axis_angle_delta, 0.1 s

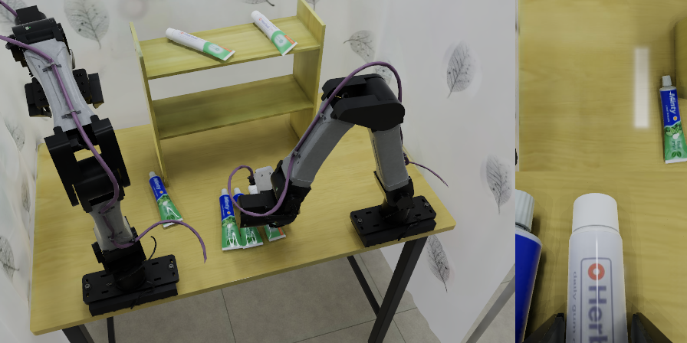R 135 -25 17, 70 4 -71, 6 -100 0, 33. L 273 354 312, 43 -1 -90, 1 -100 2, 90. Camera -598 202 939, 67 -19 -72, -28 -96 0

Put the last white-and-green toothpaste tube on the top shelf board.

right position: 0.1 -0.9 4.1; rotation: -0.81 -0.34 0.48 0.8; gripper: 0.0
left position: 0.0 0.0 0.0
